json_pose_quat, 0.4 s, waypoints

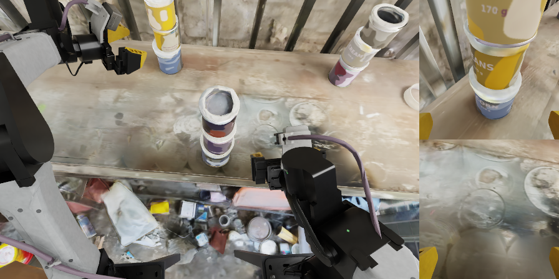R 247 -166 77, 77 -6 -63, 2 -99 12, 93. L 549 182 125, 49 -79 -36, -85 -53 3, 93. Camera 70 16 571, 41 -4 -91, -5 -100 2
{"right": {"position": [0.247, -0.166, 0.077], "rotation": [0.052, 0.902, 0.037, 0.427], "gripper": 0.093}, "left": {"position": [0.549, 0.182, 0.125], "rotation": [0.282, 0.726, -0.392, 0.489], "gripper": 0.093}}

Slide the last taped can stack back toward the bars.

{"right": {"position": [0.199, -0.123, 0.060], "rotation": [0.077, 0.876, 0.087, 0.468], "gripper": 0.094}, "left": {"position": [0.549, 0.182, 0.126], "gripper": 0.094}}
